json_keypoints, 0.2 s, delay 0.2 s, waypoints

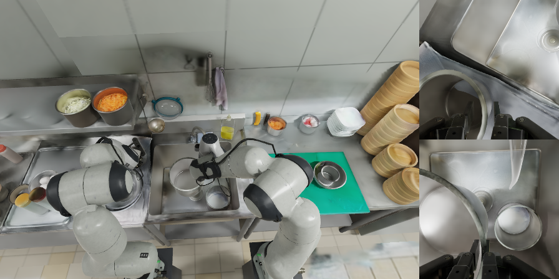R 441 1 395, 0 9 -100, 2 -100 -9, 10. L 548 382 394, 28 -14 -95, -85 -49 -18, 30. Camera -100 -7 1540, 56 -3 -83, -6 -100 -1
{"right": {"points": [441.6, -9.2, 514.7, 441.2, 16.0, 396.4, 441.7, -13.8, 393.8]}, "left": {"points": [514.5, 399.0, 507.9, 526.3, 370.0, 389.4, 569.2, 394.6, 398.3]}}

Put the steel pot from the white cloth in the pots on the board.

{"right": {"points": [376.6, -139.6, 600.4, 376.5, -118.9, 481.8, 376.5, -138.8, 480.0]}, "left": {"points": [512.4, 398.6, 507.3, 537.6, 378.2, 391.3, 554.5, 388.2, 395.0]}}
